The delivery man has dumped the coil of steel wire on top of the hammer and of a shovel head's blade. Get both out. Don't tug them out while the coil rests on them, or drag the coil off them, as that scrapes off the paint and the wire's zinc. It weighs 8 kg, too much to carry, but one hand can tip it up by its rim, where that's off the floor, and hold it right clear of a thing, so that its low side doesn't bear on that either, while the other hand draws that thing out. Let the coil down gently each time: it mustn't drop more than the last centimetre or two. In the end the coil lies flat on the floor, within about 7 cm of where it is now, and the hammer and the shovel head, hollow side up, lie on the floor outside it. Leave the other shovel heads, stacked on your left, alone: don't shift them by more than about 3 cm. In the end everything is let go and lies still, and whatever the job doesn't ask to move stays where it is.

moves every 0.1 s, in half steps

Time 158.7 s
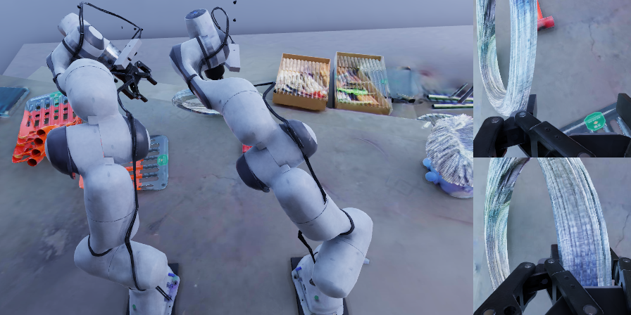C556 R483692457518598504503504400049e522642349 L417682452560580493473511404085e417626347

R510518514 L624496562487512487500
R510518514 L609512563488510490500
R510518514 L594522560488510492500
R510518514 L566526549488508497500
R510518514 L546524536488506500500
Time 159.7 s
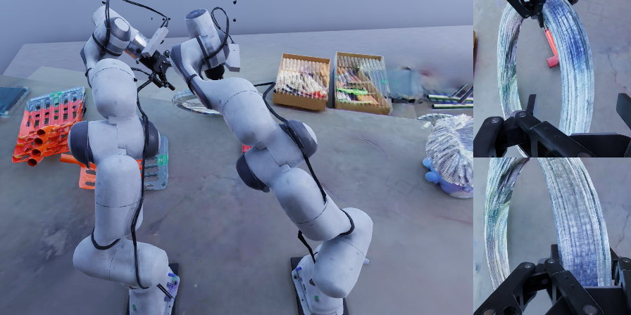C556 R483692457518598504503504400049e522642349 L441680465567573487467514407085e418638359

R510518514 L497520498490498505500
R510518514 L496518500490500505500
R510518514 L496514502494500506500
R510518514 L497506505
R510518514 L498500503
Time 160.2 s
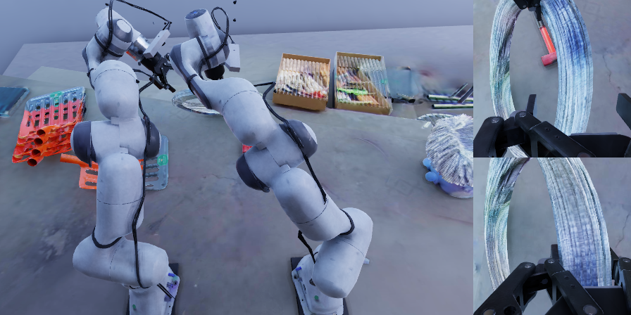C556 R483692457518598504503504400049e522642349 L440683464566573484467509406085e418641361

R510518514 L498494499
R510518514 L498494499
R510518514 L497496498
R510518514
R510518514
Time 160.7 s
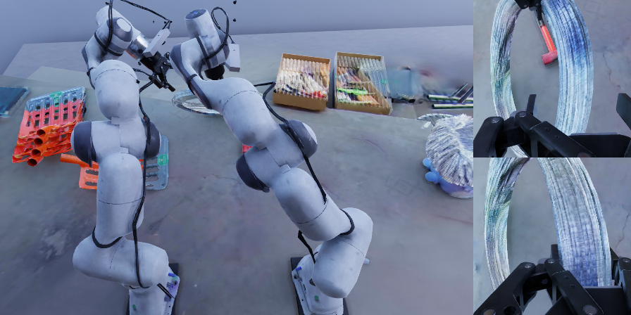C556 R483692457518598504503504400049e522642349 L440682465565574484467509406085e418641361

R510518514
R510518514
R510518514
R510518514
R510518514 L513516487
R510518514 L523532479499502497500
R510518514 L533546474
R510518514 L540550478
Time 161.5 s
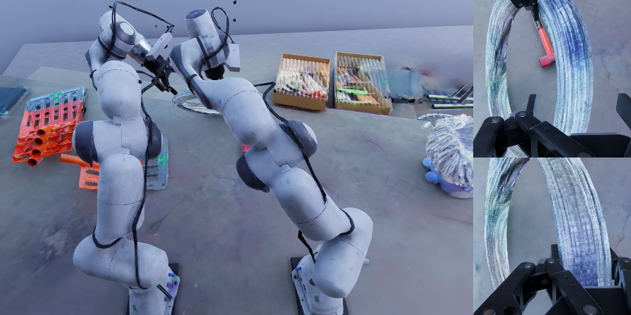C556 R483692457518598504503504400049e522642349 L443686463566573482467507406085e420640360

R510518514 L542552479
R510518514 L539550480
R510518514 L533544481506500502495
R510518514 L526540481505502503495
R510518514 L516532482505502503494
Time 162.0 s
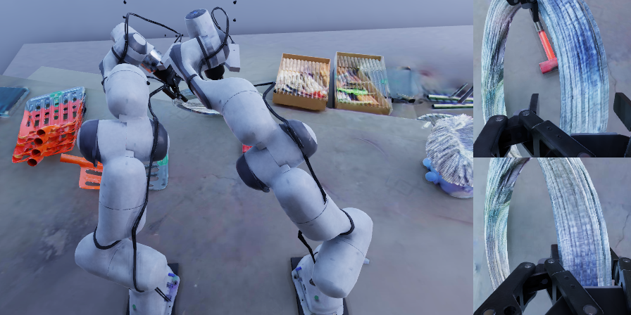C556 R483692457518598504503504400049e522642349 L451694461568571482468507406080e425637357

R510518514 L510524485505502503500
R510518514 L503516488506502506500
R510518514 L498510492506502506500
R510518514 L497506493506502506500
R510518514 L494506494506502506500
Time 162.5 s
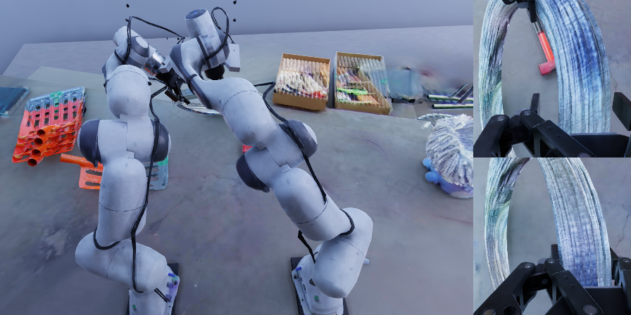C556 R483692457518598504503504400049e522642349 L452696460569571482468507406079e426636356

R510518514 L494508494506502506500
R510518514 L496508495506502506500
R510518514 L499506494504502505500
R510518514 L500502496
R510518514
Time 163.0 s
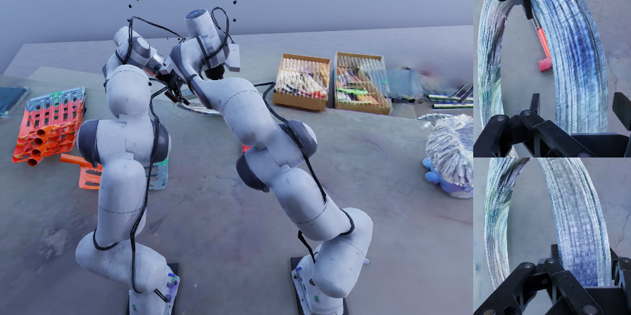C556 R483692457518598504503504400049e522642349 L452697459567573483467509406079e426634355

R510518514
R510518514
R510518514
R510518514
R510518514
R510518514 L499502502500500500460
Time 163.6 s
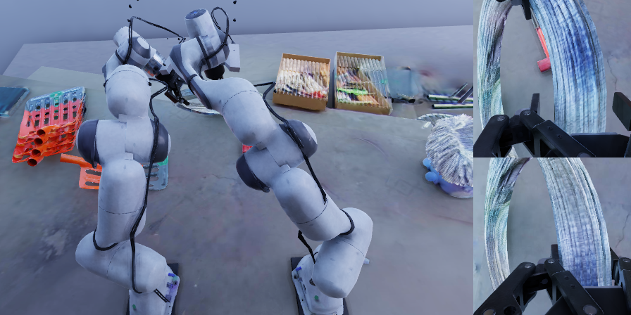C556 R483692457518598504503504400049e522642349 L452697459566573483467509406079e427634355

R510518514 L502502501500500500460
R510518514 L502502501500500500460
R510518514 L502502501500500500460
R510518514 L501502498500502500460
R510518514 L501502498500502500460
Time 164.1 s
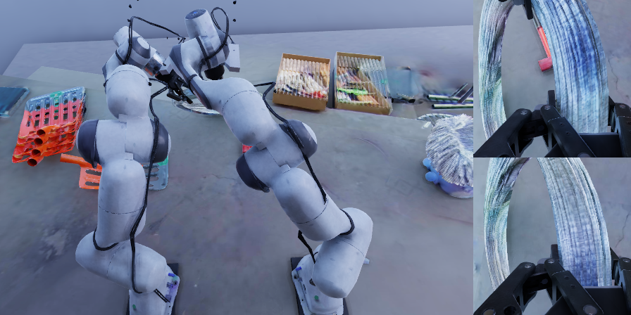C556 R482692457518598504503503400049e522642349 L452697460566573484467509406048e427634355

R510518514 L501502498500502500460
R510518514
R510518514
R510518514
R510518514
R510518514
R510518514
R510518514
R510518514
R517518514 L506500499
R522518514499500502490 L510498499501502503490
R533522512498500506490 L522496500500502507490
R544524509499500509490 L531492500501502510490
R560526507499500516490 L545488500500500514490
R571530505500500519490 L558486499498498518490
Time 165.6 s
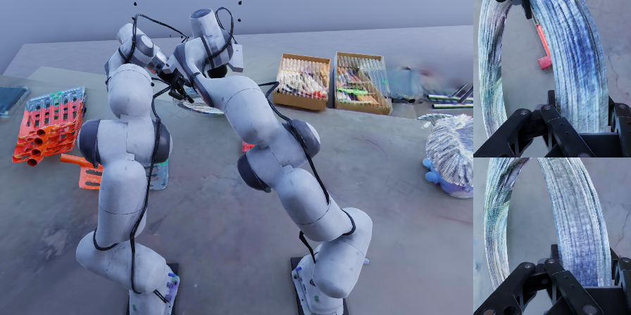C556 R485692457514599504503503400049e524639346 L454696460563576484465509407048e428633354

R580534501500500522490 L566484497499498521490
R585538497501500524490 L570484497500498522490
R585542493503500525490 L573484497500498522490
R583544489504500527490 L573484497499496523490
R582548486505500525490 L573486497499496523490
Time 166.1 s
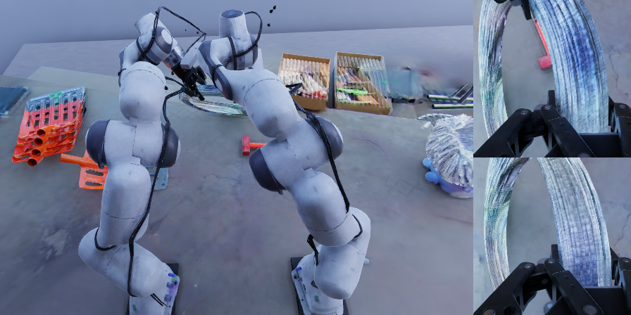C556 R497694456500600505502505400049e532627339 L466692459552584484463505407048e434632351

R585552483504500524490 L576488496501496524490
R581556481505500522490 L573490497502494523490
R579558480505498522490 L572490499504494524490
R573560478504498519490 L567492500505494522490
R570560476505498518490 L564492500506494520490
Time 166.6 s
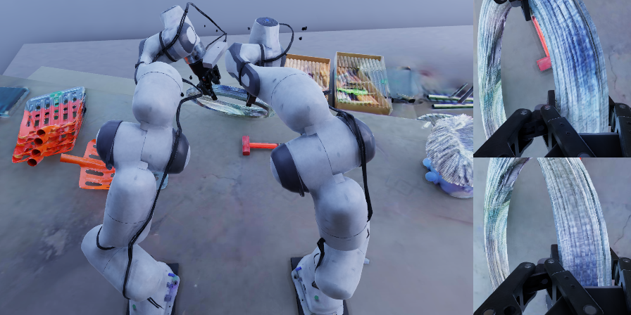C556 R509697453485598508501508400049e543618332 L479690457539591486462501407048e441632348

R561560475504498517490 L556494502505494518490
R554558475505500515490 L549494505505494518490
R543556477504500512490 L540494509506494513490
R538554477504498509490 L533494512506494513490
R532552480501498506490 L526494514505494510490
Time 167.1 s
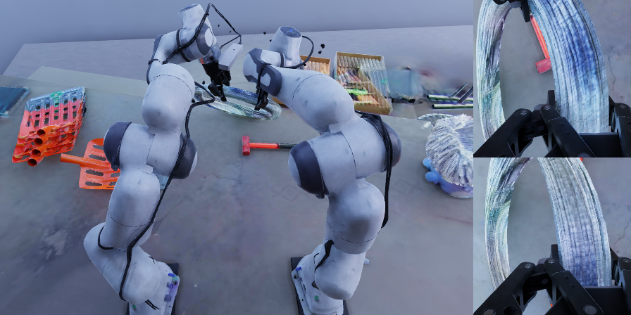C556 R517699451475596511500512401049e552614328 L487690454530594487462499408048e445632346

R526550481500498504490 L523492517506494509490
R520548484 L513492520506494506490
R514546485 L507492523506494506490
R510544488 L504492524505494503490
R510544488 L501492524505494503490
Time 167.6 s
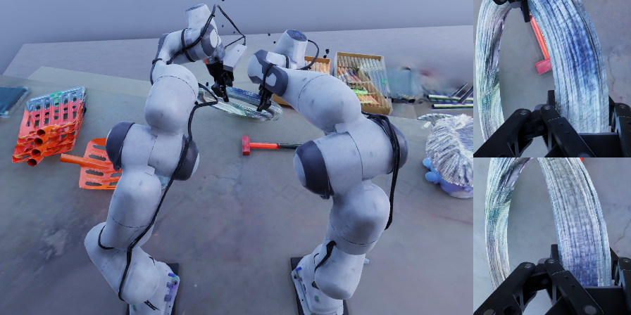C556 R519700451472595512499512401049e554613327 L490690453528595487462499408048e447632345

R509544487 L501492524505494503490
R509544487 L501492524505494503490
R509544487 L501492524505494503490
R509544487 L501494524505494503490
R509542487 L501494524505494503490
R509544487 L501494524505494503490
R509544487 L501494524505494503490
R509542487 L501494524505494503490
R509542487 L501494524505494503490
R500500500500500500490 L500500500500500500490
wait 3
R498502496
R498506492
R498506492500500500539
R498506492500500500539
R498506492500500500539
